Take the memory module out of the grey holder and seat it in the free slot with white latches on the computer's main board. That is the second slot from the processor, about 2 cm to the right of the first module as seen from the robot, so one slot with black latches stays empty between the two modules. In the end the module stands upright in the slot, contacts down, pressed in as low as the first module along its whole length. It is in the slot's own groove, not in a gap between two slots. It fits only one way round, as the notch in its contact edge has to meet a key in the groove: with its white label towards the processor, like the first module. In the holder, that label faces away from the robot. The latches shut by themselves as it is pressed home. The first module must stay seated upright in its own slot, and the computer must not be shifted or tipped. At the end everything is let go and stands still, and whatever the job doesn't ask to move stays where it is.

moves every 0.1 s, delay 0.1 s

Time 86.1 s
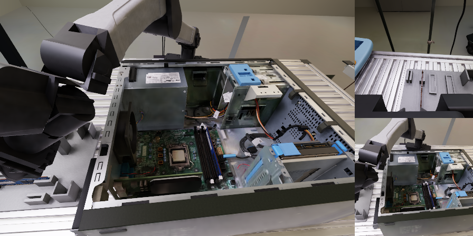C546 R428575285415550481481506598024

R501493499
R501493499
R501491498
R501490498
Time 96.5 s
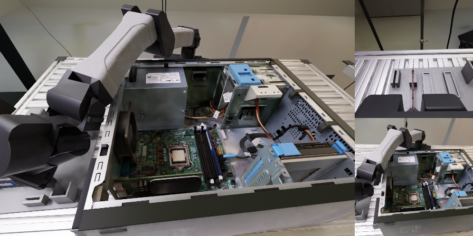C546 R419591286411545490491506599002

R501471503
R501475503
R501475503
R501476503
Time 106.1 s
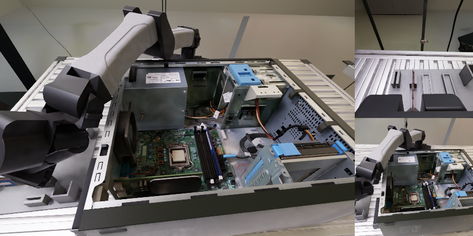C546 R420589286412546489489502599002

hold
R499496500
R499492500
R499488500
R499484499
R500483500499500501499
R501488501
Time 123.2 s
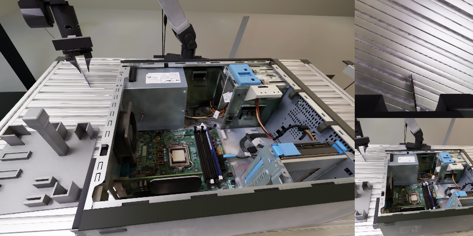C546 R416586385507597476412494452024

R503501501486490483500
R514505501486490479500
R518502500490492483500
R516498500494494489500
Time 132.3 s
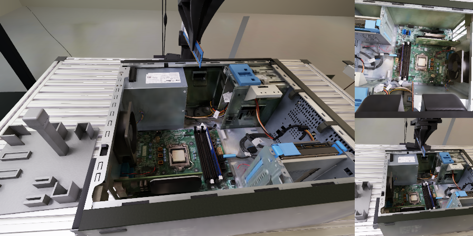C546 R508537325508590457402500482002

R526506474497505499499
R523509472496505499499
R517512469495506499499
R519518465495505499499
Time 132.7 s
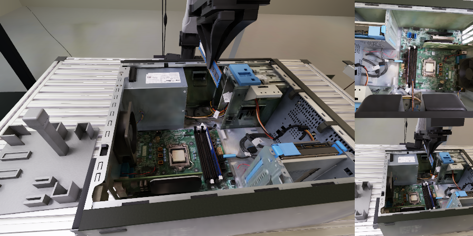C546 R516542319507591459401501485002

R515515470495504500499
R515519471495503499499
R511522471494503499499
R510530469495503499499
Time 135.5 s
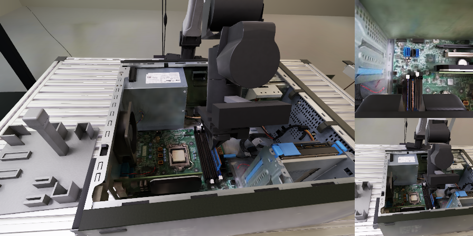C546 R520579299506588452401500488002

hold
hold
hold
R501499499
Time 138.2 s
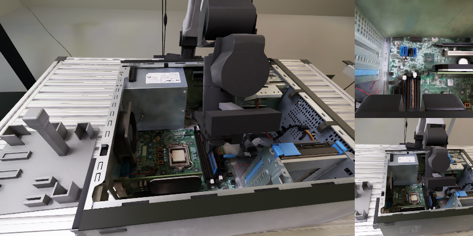C546 R519582299506587451401501489002

R498505501
R498504501
R498502501
hold
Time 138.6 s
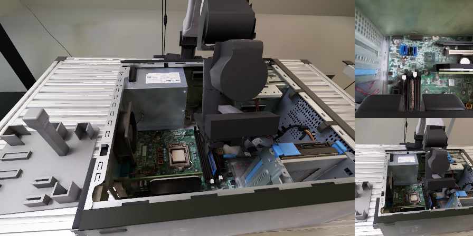C546 R519583299506588452401501489002

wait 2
R498499500499502500499
R498499500
R498499500
R498497499
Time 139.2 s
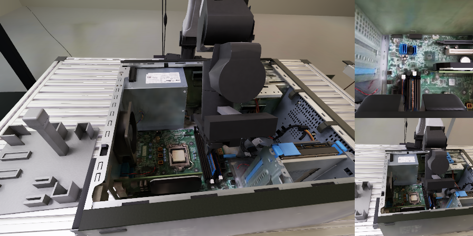C546 R519584299506588452401501489002

R499496498
R499496499
R500497499
R500497499
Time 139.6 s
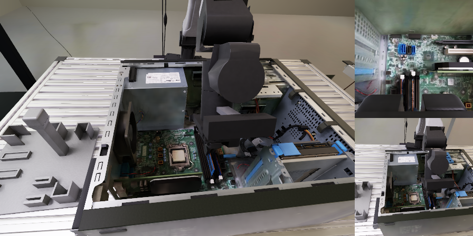C546 R518584299505588452401500490002

R500497499
R500497500
R500497500
R500497500
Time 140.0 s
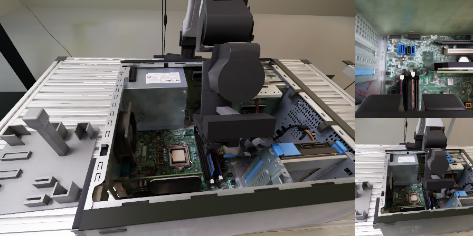C546 R518584299505588452400500491002

R500497500
R500497500
R500497500
R500497500
R500498500
R500498500
R500497500
R500497500
R500497500
R500498500
R500498500
R500498500
R500498499
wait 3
R501501499
R501502499
R501503499
R500504499
R500505499
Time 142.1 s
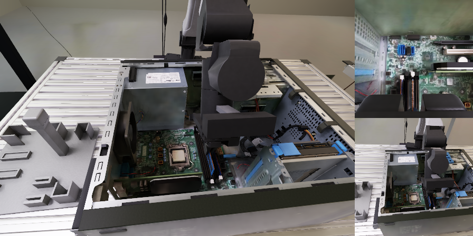C546 R518584299505587451400500491002

R501506500
R500508501
R500509501
R500510501
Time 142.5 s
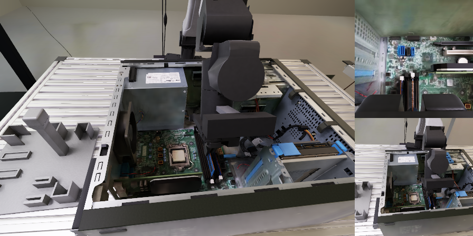C546 R518584299505587451400500491002

R501511501
R501513501
R500514501
R500514501
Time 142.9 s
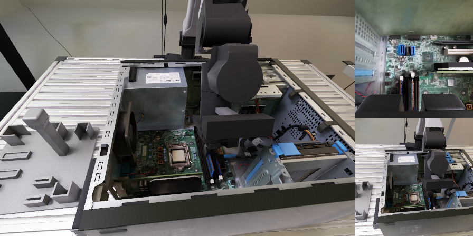C546 R518585299505587451400500491002

R501515501
R500516501
R500517501
R501516501
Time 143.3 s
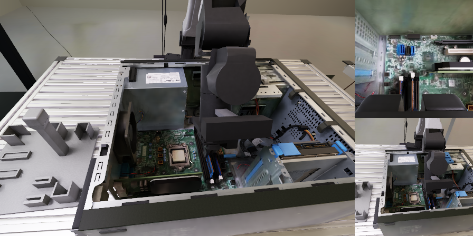C546 R518586299505586450400500491002

R501515501
R500515502503500500499
R501515502503500500499
R500515503504500500499
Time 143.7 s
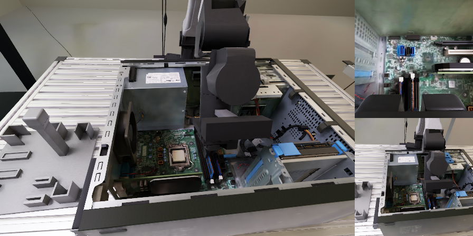C546 R518586298505586449400500491002

R500515503504500500499
R500515503504500500499
R500514503503500500499
R500511502
R501509502
R500509502
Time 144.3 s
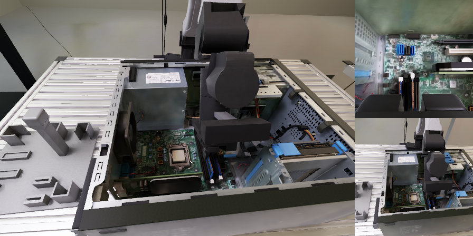C546 R518587298505586450400500491002

R500500500500500500499
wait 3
R500498500
R500496500
R500494500501500500499
R500491500
R500490500503500500499
R500489502504500500499
R500488503506500501499
R500488504506500501499
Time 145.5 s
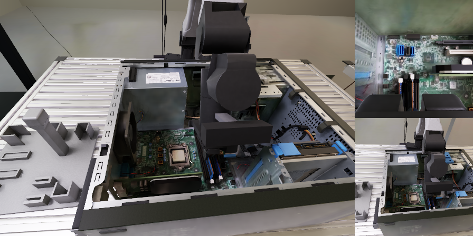C546 R518587298505587452400500491002

R500487504506500501499
R500487505505500501499
R500487504504500501499
R500489504
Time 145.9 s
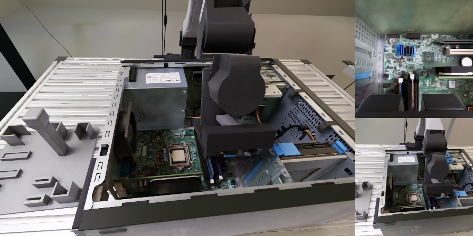C546 R518586298505589456400500491002

R500490504
R500491504
R500491503
R500492502
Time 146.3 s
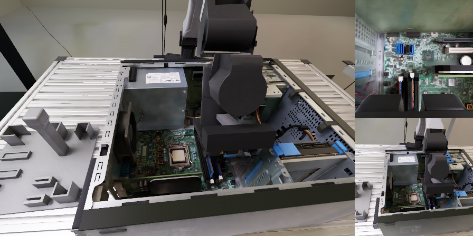C546 R518585299504590457400500491002

R501494501
R501496501
R501495500
R501496499
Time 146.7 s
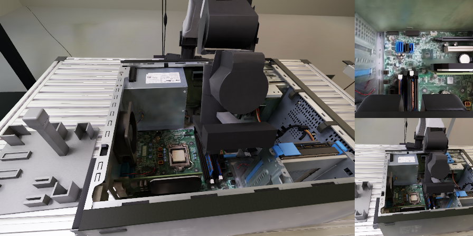C546 R518585299504591459400500491002

R501496499
R501496498
R500496498
R500496498
R500496498
R501496498
R500497499
R500497499
R500497499
R500497499
R500497499
R500497499
R500497499
R500498499
R500498499
R501499500
R502500500
R502502501
R502504502501499500499
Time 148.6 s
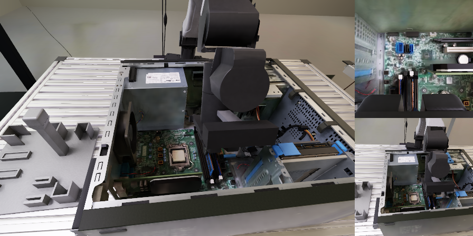C546 R518584299504591458400500491002

R501506502
R501506502
R501506502
R501506502
R501506502
R501506502
R501506502
R501505502
R501505502
R501505502
R501505502
R501505502
R501505501
R500504501
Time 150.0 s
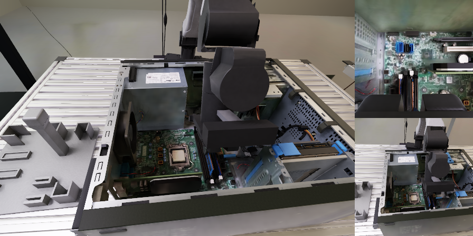C546 R518584299504591458400500491002

R500503500
R500503500
R500502499
R500502499
R500502499
R500502499
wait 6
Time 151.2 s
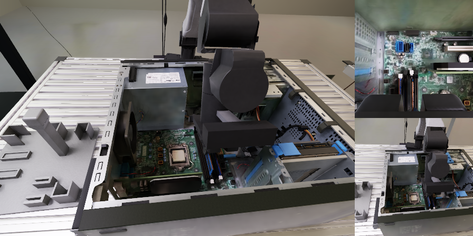C546 R518584300504591459400500491002

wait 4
R501499500
R502499500
hold
hold
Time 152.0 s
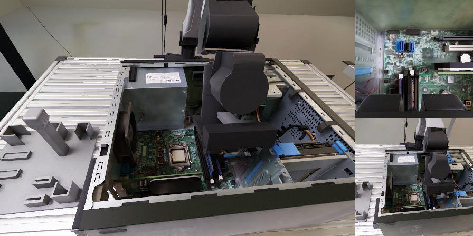C546 R518585300504591459400500490002

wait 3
R500500500
R500501500
R500502500
R500503500
R499504501
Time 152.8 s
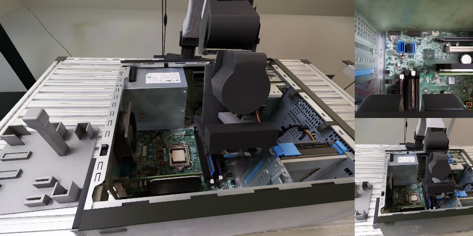C546 R519585299504591458400500490002

R499505502
R500507502
R499508503
R499509503
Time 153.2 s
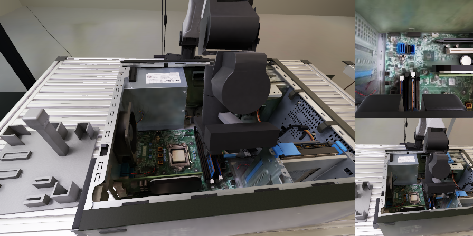C546 R519585299504590457400500490002

R499511504
R499512504
R499513504
R499513503
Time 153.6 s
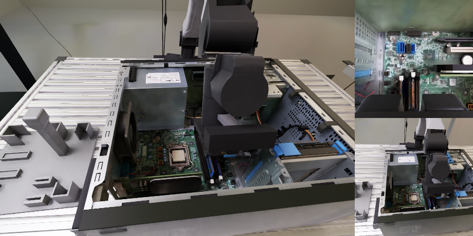C546 R519586299504590458400500490002

R499513503
R499513503
R499514503
R499512503
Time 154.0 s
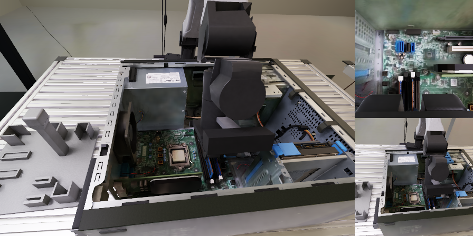C546 R518588299504590458400499490002

R500509502
R499507503
R499507503
R499508503
R500507503
R500507502
R500500500500500500499
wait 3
R500500500500500500514
R500500500500500500510
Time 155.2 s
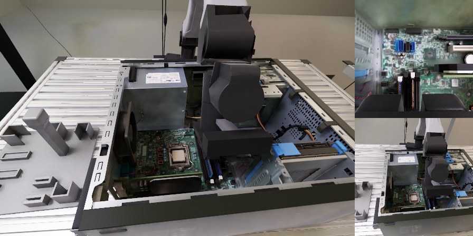C546 R518589299504591458400499490002

R500500500500500500510
R500500501500500500495
hold
hold
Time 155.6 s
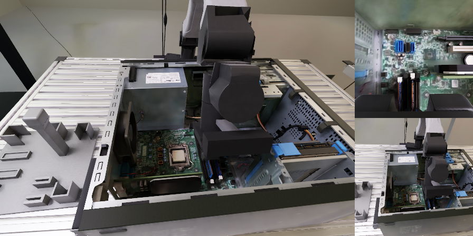C546 R518589299503590457400499490011

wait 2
R500496501
R500492501
R500488501
R500487501
R500483501
R500479501
R500476501
R500475501
R500473500
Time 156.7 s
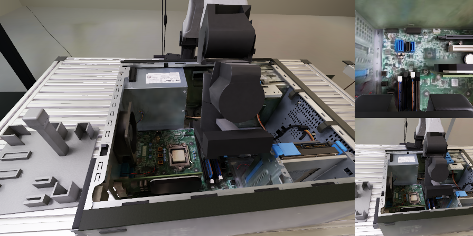C546 R518588299503591458400499490011

R500471500
R500468500
R500469499
R500473502500506500500
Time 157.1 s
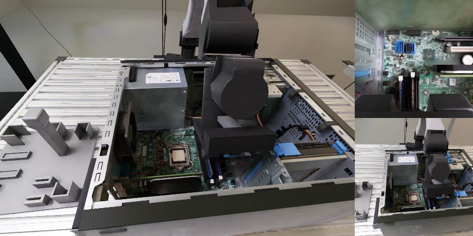C546 R518586299503591458400499490011

R499475504501512500500
R499477505502518500489
R499478505502521500489
R499480506502523500500
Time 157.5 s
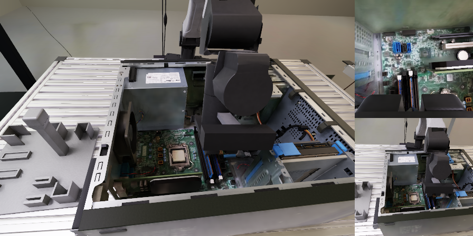C546 R518584299500592460400500500002

R499483507503524499500
R499485508504525499500
R499486509504525499498
R501494509504519499498
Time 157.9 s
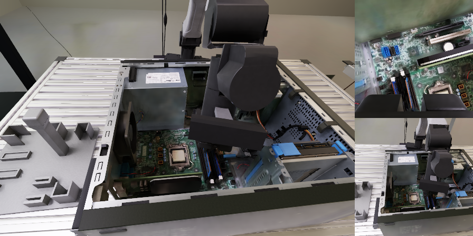C546 R518582300492592461402500520002

R501502508504512500499
R501506508504507500499
R502509508504504500499
R503511508504503499499
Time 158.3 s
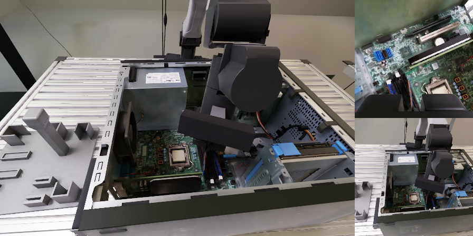C546 R517582300488592463405500531002

R503514508504502499499
R504516508504501499499
R504517508504501499499
R504519509504501499499
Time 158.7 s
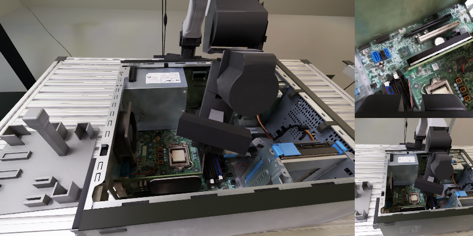C546 R517584300487592462405500532002

R504522509504501499499
R504526509505501499499
R504529509505501499499
R504533509506501499499
